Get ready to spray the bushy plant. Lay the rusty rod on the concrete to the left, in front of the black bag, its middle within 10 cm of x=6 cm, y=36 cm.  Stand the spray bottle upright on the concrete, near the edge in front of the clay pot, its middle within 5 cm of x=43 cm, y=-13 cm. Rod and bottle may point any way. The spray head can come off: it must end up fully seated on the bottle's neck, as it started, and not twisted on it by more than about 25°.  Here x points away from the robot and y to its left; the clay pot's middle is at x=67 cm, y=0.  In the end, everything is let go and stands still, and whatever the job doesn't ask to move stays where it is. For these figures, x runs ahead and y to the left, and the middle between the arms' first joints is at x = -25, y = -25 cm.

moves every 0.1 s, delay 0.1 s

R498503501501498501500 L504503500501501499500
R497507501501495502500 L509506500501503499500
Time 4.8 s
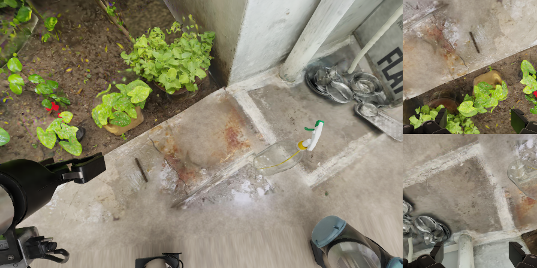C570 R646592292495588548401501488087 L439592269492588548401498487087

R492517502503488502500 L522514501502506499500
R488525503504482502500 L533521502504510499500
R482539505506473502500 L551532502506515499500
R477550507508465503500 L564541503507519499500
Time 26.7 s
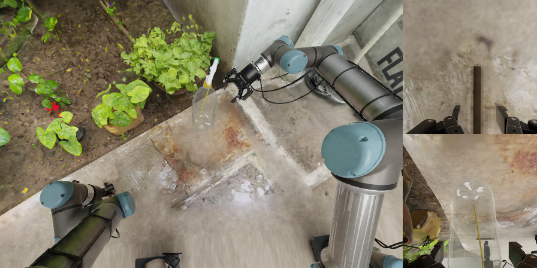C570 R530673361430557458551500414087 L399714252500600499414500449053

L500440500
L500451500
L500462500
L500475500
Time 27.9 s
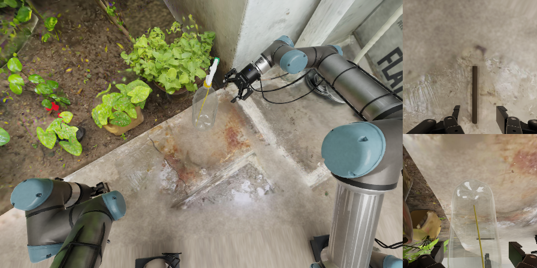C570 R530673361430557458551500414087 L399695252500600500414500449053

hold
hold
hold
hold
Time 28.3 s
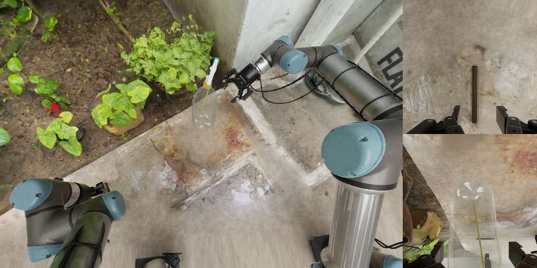C570 R530673361430557458551500414087 L399695252500600500414500449053

hold
hold
hold
hold
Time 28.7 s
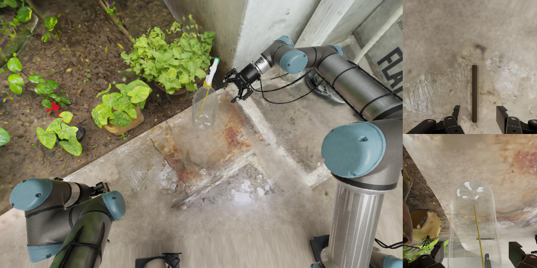C570 R530673361430557458551500414087 L398695252500600500414500449053

hold
hold
hold
hold
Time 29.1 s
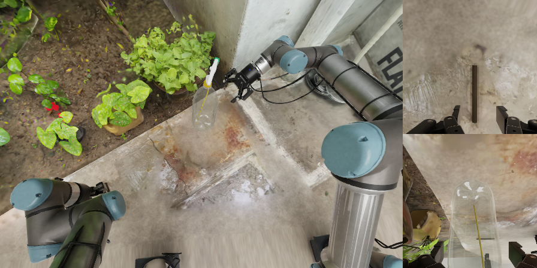C570 R530673361430557458551500414087 L398695252500600500414500449053

done
